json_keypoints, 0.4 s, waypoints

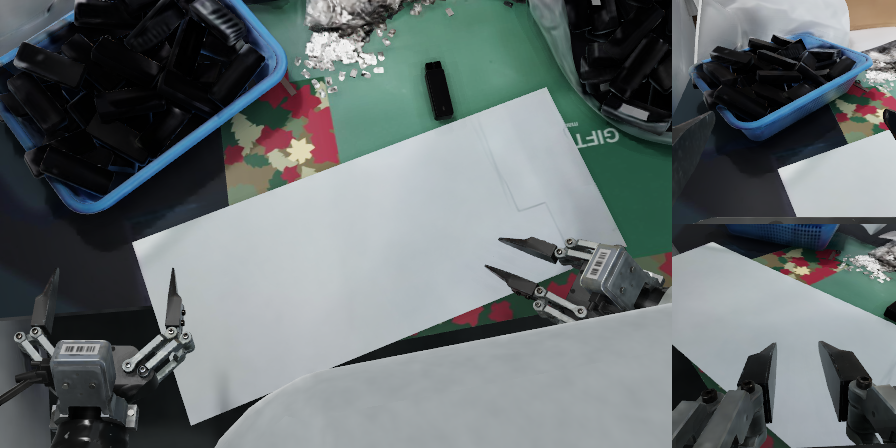R 262 -152 83, 58 67 -46, 78 -62 7, 29. L 299 204 150, 95 -16 -26, -17 -98 -1, 101. Camera 91 43 923, 27 -5 -96, -18 -98 0
{"right": {"points": [192.1, -233.1, 137.2, 243.0, -137.0, 80.7, 281.4, -167.9, 84.4]}, "left": {"points": [184.8, 224.2, 181.2, 288.4, 144.7, 149.1, 309.5, 264.2, 150.5]}}

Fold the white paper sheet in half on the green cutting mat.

{"right": {"points": [225.9, -219.8, 133.6, 224.6, -119.5, 63.4, 271.7, -128.4, 66.2]}, "left": {"points": [184.8, 223.9, 181.1, 288.4, 144.4, 149.0, 309.5, 263.9, 150.2]}}
